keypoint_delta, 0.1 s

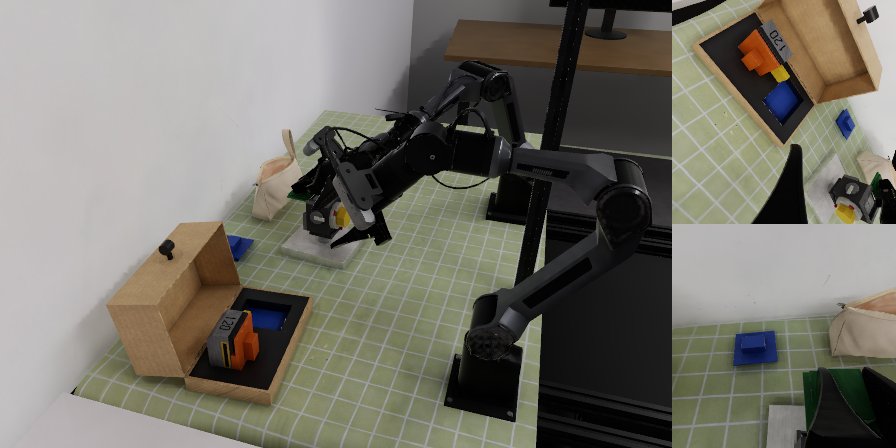R -76 598 1154, -79 51 35, 41 0 91, 24. L -12 484 801, -71 68 16, -45 -62 65, 61. Camera 745, 0 52 86, 100 0 0

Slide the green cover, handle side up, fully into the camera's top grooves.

R506501498510500522491500478 L500500500498497503502503497
